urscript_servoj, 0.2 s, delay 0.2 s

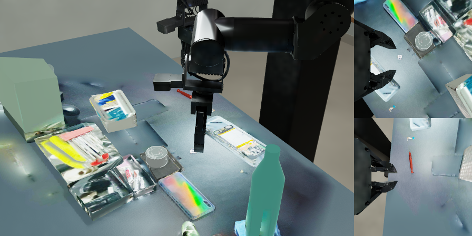R joints 45 -21 3 -125 -36 70 -23, 37 -245 59, 0 0 -100, 10 -99 0, 27. L joints -5 16 -38 -99 28 86 16, 220 100 28, 0 -2 -100, -61 -79 1, 76. Camera 769 901 733, -43 -72 -54, -86 51 1
servoj([0.7878, -0.3654, 0.0505, -2.1902, -0.6354, 1.2183, -0.3935]) # right
rq_move(187) # right
servoj([-0.0791, 0.2782, -0.6604, -1.7207, 0.4905, 1.5025, 0.2808]) # left
rq_move(66) # left

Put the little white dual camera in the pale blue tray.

rq_move(189) # right
servoj([-0.1036, 0.2152, -0.6011, -1.6454, 0.5282, 1.5066, 0.3614]) # left
rq_move(67) # left
